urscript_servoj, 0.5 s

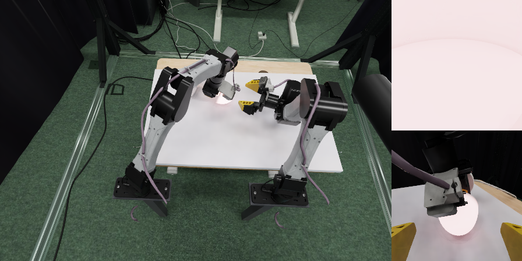R joints -7 119 42 59 -76 -16, 387 -134 95, 34 94 -6, 94 -34 -2, 94. L joints -34 134 114 -59 -14 78, 436 4 51, 29 10 -95, -90 37 -24, 22. Camera -190 47 824, 48 2 -88, 4 -100 0
servoj([-0.1198, 2.0710, 0.7338, 1.0352, -1.3316, -0.2745]) # right
rq_move(1) # right
servoj([-0.5982, 2.3356, 1.9834, -1.0300, -0.2387, 1.3604]) # left
rq_move(195) # left

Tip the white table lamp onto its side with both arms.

servoj([-0.1208, 2.0694, 0.7315, 1.0342, -1.3324, -0.2751]) # right
rq_move(0) # right
servoj([-0.5982, 2.3355, 1.9898, -1.0301, -0.2387, 1.3604]) # left
rq_move(253) # left
